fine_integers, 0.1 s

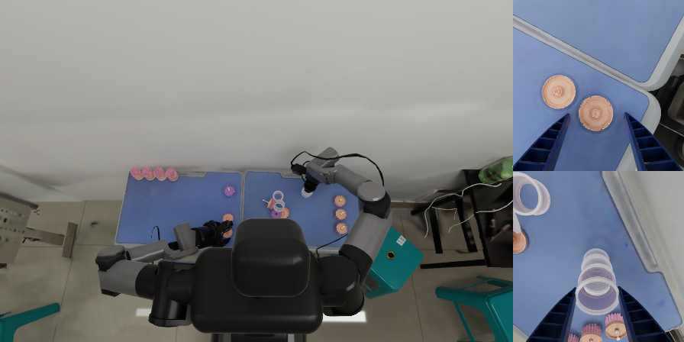R 419 -258 107, 0 1 -100, 85 -53 0, 48. L 215 152 50, 24 -44 -87, -88 -47 0, 65. Camera 19 -4 1364, 36 0 -93, -1 -100 -1
41891,-25788,10715,-27429,-15264,-97,4778,21451,15208,4953,24063,-14416,6420,6528

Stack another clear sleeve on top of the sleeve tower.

41975,-25780,10368,-27431,-15285,-81,6560,21447,15183,4962,24050,-14418,6426,6538
